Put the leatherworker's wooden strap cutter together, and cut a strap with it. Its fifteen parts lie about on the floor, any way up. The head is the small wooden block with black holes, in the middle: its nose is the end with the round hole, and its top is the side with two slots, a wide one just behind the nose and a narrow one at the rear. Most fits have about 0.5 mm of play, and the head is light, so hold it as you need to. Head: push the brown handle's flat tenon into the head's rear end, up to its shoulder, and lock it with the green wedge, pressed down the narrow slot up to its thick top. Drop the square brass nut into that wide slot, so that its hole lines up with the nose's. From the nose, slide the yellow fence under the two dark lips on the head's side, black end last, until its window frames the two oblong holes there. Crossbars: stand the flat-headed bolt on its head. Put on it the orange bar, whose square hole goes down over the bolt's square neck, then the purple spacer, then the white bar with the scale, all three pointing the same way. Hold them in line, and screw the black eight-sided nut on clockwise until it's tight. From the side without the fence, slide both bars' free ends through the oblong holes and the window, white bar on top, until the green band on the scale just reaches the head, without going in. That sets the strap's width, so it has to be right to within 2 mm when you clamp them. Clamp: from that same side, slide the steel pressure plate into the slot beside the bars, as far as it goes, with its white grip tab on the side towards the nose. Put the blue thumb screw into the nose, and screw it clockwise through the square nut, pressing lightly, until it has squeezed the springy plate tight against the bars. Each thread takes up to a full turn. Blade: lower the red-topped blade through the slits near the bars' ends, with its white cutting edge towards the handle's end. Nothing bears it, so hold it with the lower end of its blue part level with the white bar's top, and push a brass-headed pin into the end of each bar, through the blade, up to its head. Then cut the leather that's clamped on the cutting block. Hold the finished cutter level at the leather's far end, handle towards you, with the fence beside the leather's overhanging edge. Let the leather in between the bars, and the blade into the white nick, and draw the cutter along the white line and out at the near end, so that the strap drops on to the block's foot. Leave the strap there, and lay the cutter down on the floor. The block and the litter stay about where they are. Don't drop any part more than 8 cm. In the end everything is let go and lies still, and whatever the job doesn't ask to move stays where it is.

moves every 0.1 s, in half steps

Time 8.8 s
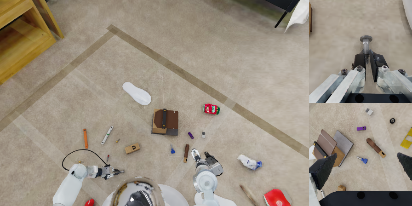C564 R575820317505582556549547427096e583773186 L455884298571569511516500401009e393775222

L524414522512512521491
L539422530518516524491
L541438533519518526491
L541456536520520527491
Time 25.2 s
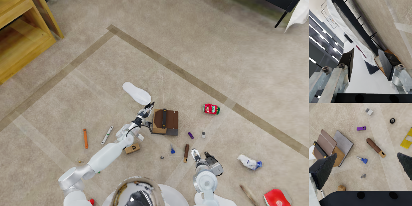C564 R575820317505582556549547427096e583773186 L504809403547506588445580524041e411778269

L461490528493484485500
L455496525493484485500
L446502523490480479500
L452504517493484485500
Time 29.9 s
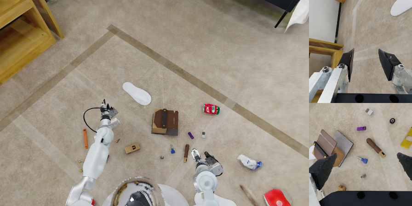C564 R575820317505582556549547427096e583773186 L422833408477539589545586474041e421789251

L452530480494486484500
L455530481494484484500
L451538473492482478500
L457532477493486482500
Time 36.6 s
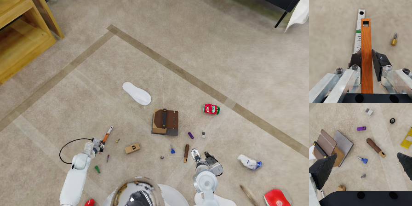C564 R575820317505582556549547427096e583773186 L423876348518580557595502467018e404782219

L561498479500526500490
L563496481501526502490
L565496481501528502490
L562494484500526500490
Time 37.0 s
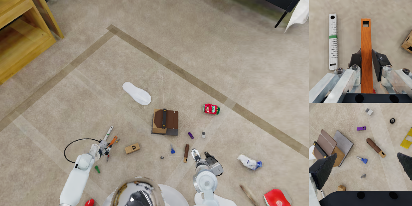C564 R575820317505582556549547427096e583773186 L435876344528580553588502452018e401781220

L560494484500526500490
L567494483500530500490
L562494484500526500490
L561494485500526500490
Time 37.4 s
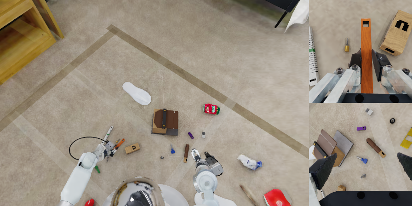C564 R575820317505582556549547427096e583773186 L448875340538580546576501435018e398780224

L567496480500530500490
L561494482503526500490
L561496482500526500490
L567496480500528500490
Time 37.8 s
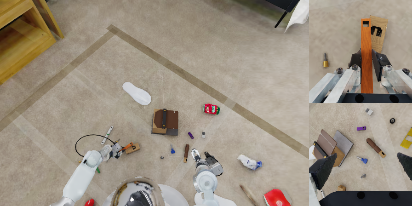C564 R575820317505582556549547427096e583773186 L461875336546580537561502421018e398779228

L559494486503526500490
L561498479500526500490
L567498480500528500490
L562496484500526500490
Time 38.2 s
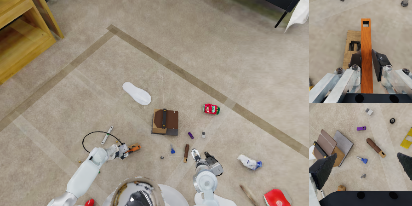C564 R575820317505582556549547427096e583773186 L474874332552580528545502411018e398780234

L563498481499526498490
L567498480500528500490
L561498482500524500490
L563498481500526500490
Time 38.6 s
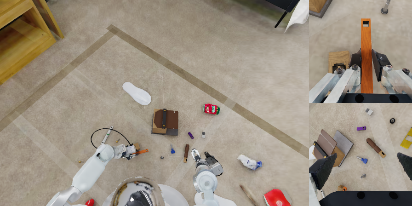C564 R575820317505582556549547427096e583773186 L487873328557580518528502404018e401781242

L564500480500528500490
L561498482499526498490
L555498482500524500490
L548500485501522502490
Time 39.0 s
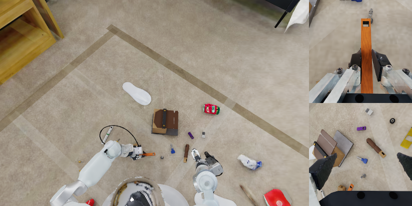C564 R575820317505582556549547427096e583773186 L497873325559580508512502401018e405782248

L548498485500520500490
L536500490500516500490
L523500493500510500490
L516506494500508500490
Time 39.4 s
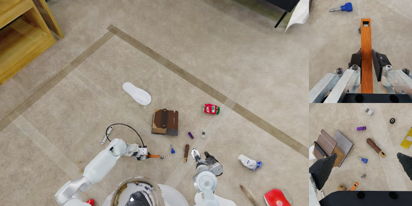C564 R575820317505582556549547427096e583773186 L505873323560580501500502400018e409783254

L515510493500506500490
L513510494500506500490
L512508495500506500490
L512508498498506501490
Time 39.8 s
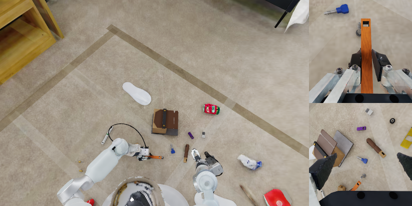C564 R575820317505582556549547427096e583773186 L508874322560580499496502400018e411784256

L513508497498506501490
L513508497500506500490
L506506498
hold
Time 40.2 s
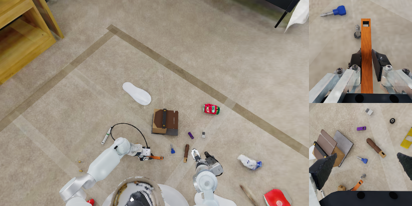C564 R575820317505582556549547427096e583773186 L510875321559580497493501400018e413784257

hold
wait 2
L508502509
L513504515
L514502517
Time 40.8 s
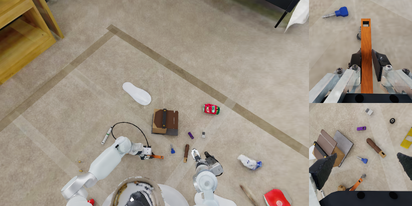C564 R575820317505582556549547427096e583773186 L512876324559580497492502400018e415784259

L508504512501500502490
L505508509
L506512508
L504510505
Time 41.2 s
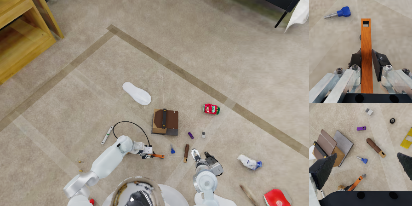C564 R575820317505582556549547427096e583773186 L513877325559581497492502400018e417784261

L500510503
L498512501
L498510501
L500504500
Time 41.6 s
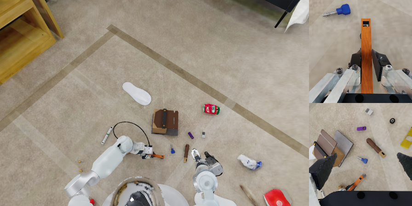C564 R575820317505582556549547427096e583773186 L513879325559581497492502400018e418785261

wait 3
L498500504
L498500507
L500500506
hold
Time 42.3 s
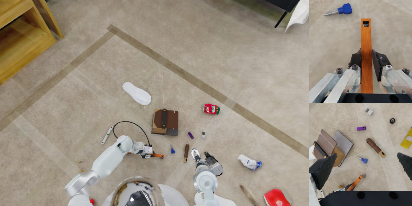C564 R575820317505582556549547427096e583773186 L513879326559581497492502400018e418785262

hold
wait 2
L500504500
L500508500
L498512501
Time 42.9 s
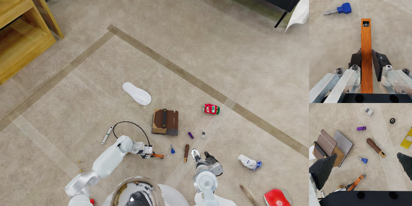C564 R575820317505582556549547427096e583773186 L513880326559581497492502400018e419785262

L498512501
L500508500
hold
hold
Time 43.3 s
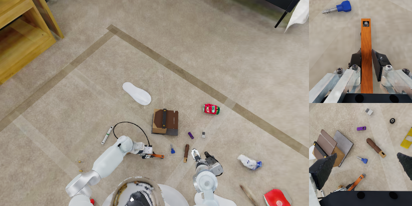C564 R575820317505582556549547427096e583773186 L513881326559581497492502400018e419785262

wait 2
L500508500
L500514500
L497516500
L498514501
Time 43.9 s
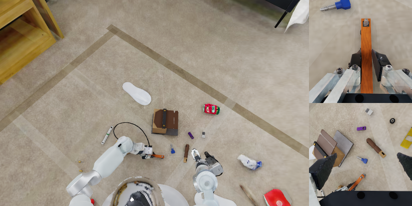C564 R575820317505582556549547427096e583773186 L513884326559581497492502400018e420785262

L498514501
L500514500
L500510500
L500504500
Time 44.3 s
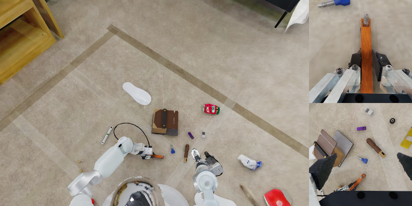C564 R575820317505582556549547427096e583773186 L513886326559581497492502400018e422785262

hold
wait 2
L498502501
hold
hold
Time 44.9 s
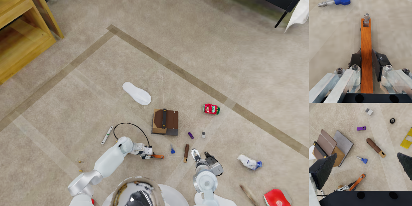C564 R575820317505582556549547427096e583773186 L513886326559581497492502400018e422785263

hold
hold
hold
L500502500
L501502502
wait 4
L500504500
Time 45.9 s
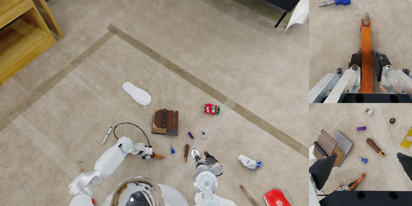C564 R575820317505582556549547427096e583773186 L513886326559581497492502400018e422785263

L500508500
L499512498
L497514497
L496512495
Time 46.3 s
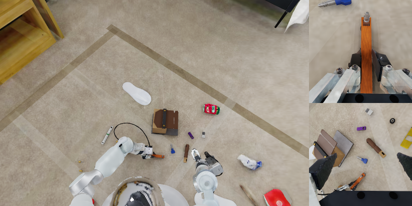C564 R575820317505582556549547427096e583773186 L513887327560580497492503400018e423785263

L496508495
L495506497
L496506495
L496506495
L496506495
L497504497
L497504497
L497504497
L497504497
L496504495
L496504495
L497504497
L497504497
L497496497
L497488497
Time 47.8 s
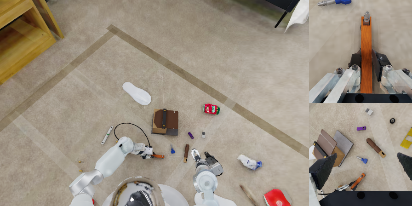C564 R575820317505582556549547427096e583773186 L513888327559581497493502400018e423786263

L497488497
L501490502
L505492503
L505492503
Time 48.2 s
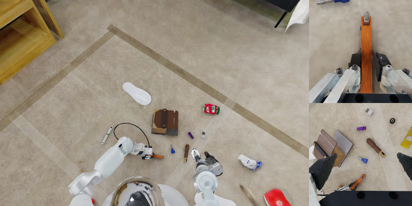C564 R575820317505582556549547427096e583773186 L512887326558581497492502400018e422785263

L505492503
L505492503
L504492502
L503494503
hold
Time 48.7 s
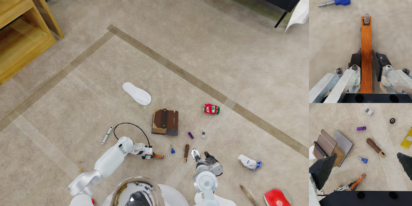C564 R575820317505582556549547427096e583773186 L513886326559581497492502400018e422785263

hold
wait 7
L499506498
L499510498
L500512500
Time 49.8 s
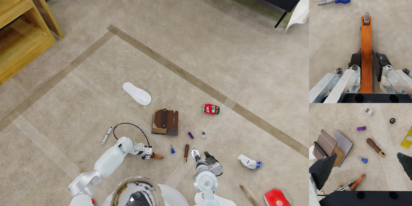C564 R575820317505582556549547427096e583773186 L512887326559581497492502400018e422785263

L503510500
L503508500
L500506500
L499506498
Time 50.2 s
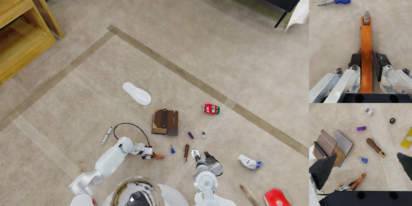C564 R575820317505582556549547427096e583773186 L513888326559580497492502400018e423785263

L499506498
L499506498
L499506498
L499506498
L497506500
L496506498
L497506497
L497506497
L497506497
L497506497
L497496497
L497488497
L499488498
L503492500
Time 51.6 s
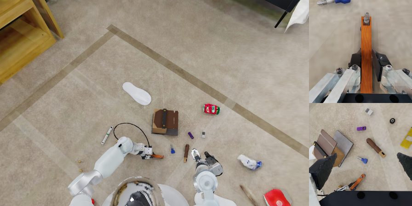C564 R575820317505582556549547427096e583773186 L512887326559581497493502400018e422785263

L503496500
L503496500
L503496500
L503496500
L503496500
L503496500
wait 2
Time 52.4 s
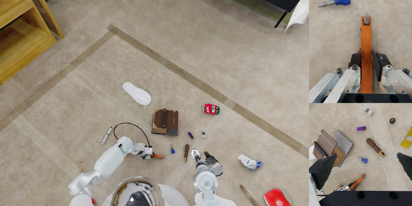C564 R575820317505582556549547427096e583773186 L513886326559581497492502400018e422785262

hold
L500500497500496500490
L499500496500492500490
L500500494500490500490
L500500494500488500490
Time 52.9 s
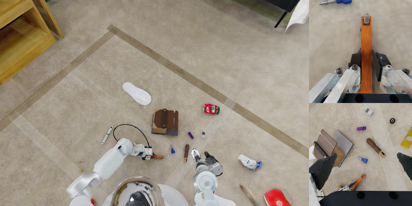C564 R575820317505582556549547427096e583773186 L512886325559581500498502400018e421786260

L500500497502492499490
hold
hold
hold
hold
L501500502
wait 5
L503500500
hold
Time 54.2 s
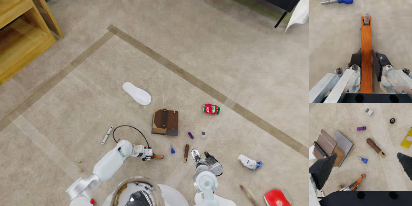C564 R575820317505582556549547427096e583773186 L513886325559581502500503400018e420786258

hold
hold
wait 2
L500506500
L500510500
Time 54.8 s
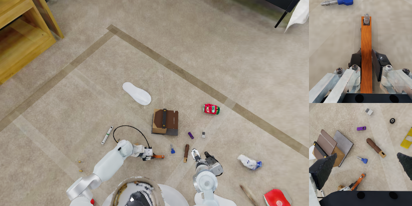C564 R575820317505582556549547427096e583773186 L513886325560580502500503400018e420787258

L497512500
L494514500
L493512498
L492512496
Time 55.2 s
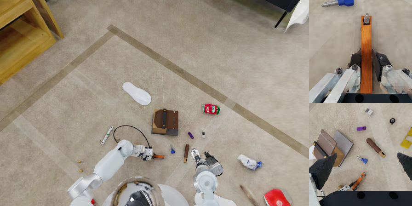C564 R575820317505582556549547427096e583773186 L514887326560580503500503400018e421787258

L492512496
L492512496
L492512496
L490512495
L490512495
L490512495
L490512495
L490512495
L490512495
L490512495
L490512495
L490502495
L490494495
L493494495
L499496498
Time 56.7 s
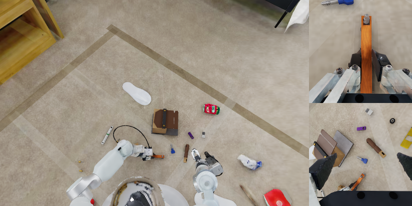C564 R575820317505582556549547427096e583773186 L513886325559581503500503400018e420787258

hold
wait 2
L498500501498504501490
L498500504498510501490
L499500508500512500490
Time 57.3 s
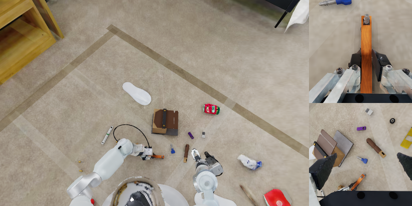C564 R575820317505582556549547427096e583773186 L513886326559581499496502400018e421786260

L501500507500512500490
L498502504500512500490
L500502506500512500490
L500502506500512500490
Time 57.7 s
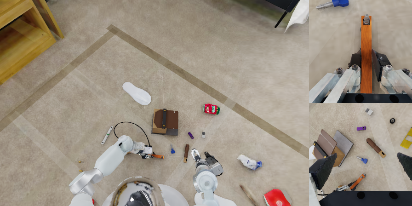C564 R575820317505582556549547427096e583773186 L513886326559580494487502401018e423785265

L501502507501512502490
L500502506501506502490
Le498492513
Le495494510
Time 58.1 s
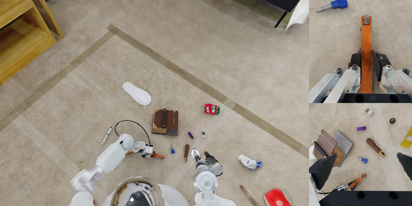C564 R575820317505582556549547427096e583773186 L514886327559580492483503401018e424784268

L496502501
L497500503
hold
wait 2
L498500501
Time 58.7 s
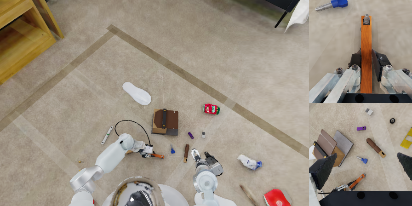C564 R575820317505582556549547427096e583773186 L513886327559581492483503401018e423783268

L498502501
hold
hold
hold
hold
hold
L503500497
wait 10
L500504500
L500508500
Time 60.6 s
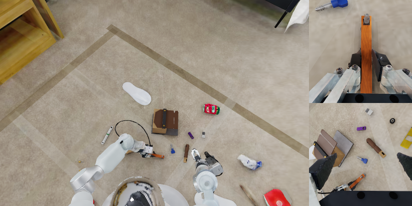C564 R575820317505582556549547427096e583773186 L514886327559580492483503401018e424783268

L499512498
L494514500
L492512499
L490512498
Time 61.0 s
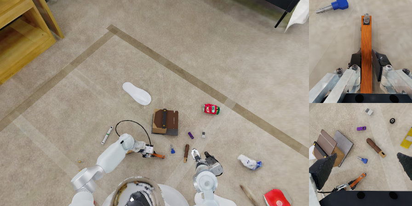C564 R575820317505582556549547427096e583773186 L515887328560580492483503402018e425783269

L490512498
L490512498
L490512498
L487512498
L487512498
L489512496
L489512496
L487512498
L487512498
L489512496
L489512496
L487504498
L487494498
L490494498
L497496500
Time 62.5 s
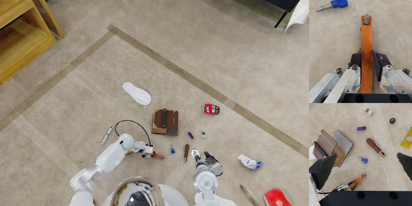C564 R575820317505582556549547427096e583773186 L513886327559581492483503401018e423783268

hold
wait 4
L499500498498496501490
L500500497497490500490
L502500496499488498490
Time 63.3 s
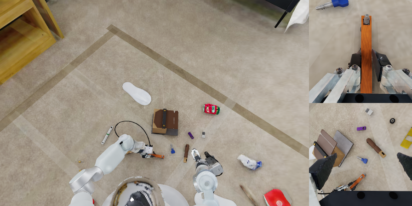C564 R575820317505582556549547427096e583773186 L513886327559581494487502401018e423784267

L499500496500488500490
L498500494500488500490
L500500494500488500490
L500498494500488500490
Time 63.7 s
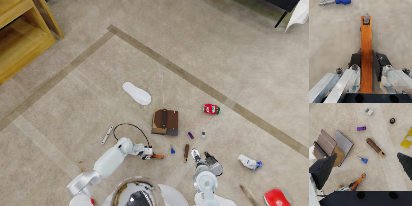C564 R575820317505582556549547427096e583773186 L513887326559581498495502400018e421785262

L502498496500488500490
L499498496500488500490
L502498496500488500490
L500498494500486500490
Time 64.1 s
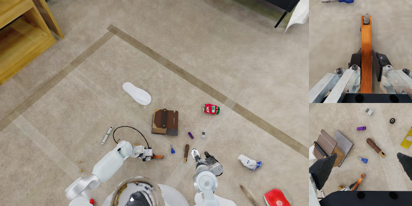C564 R575820317505582556549547427096e583773186 L513886324559581504505502400018e419786257

L500498494502486499490e486500480
L500498497500494500490e488498492
hold
hold
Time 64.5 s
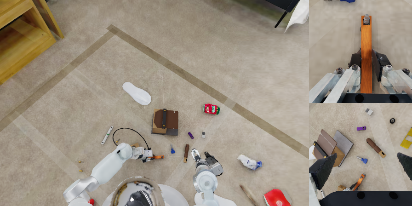C564 R575820317505582556549547427096e583773186 L512886324559581506509502400018e417786255

hold
hold
hold
L503500500
hold
hold
hold
hold
L498502501
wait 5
L500504500
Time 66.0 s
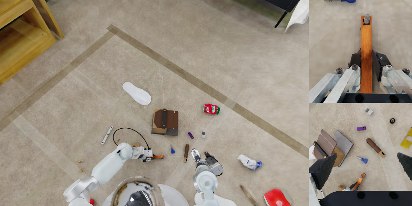C564 R575820317505582556549547427096e583773186 L513886324559581507509502400018e418786256

L500508500
L499510498
L496514498
L495512497
